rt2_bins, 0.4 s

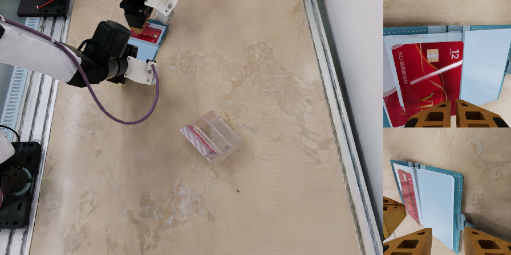R 241 27 33, 25 67 -70, -26 -65 -71, 25. L 257 126 40, -11 -29 -95, -28 -91 31, 0. Camera 382 -537 753, 2 44 -90, 100 -3 1

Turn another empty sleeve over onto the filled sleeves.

0 128 128 128 128 128 128 185 128 128 128 128 126 128 255
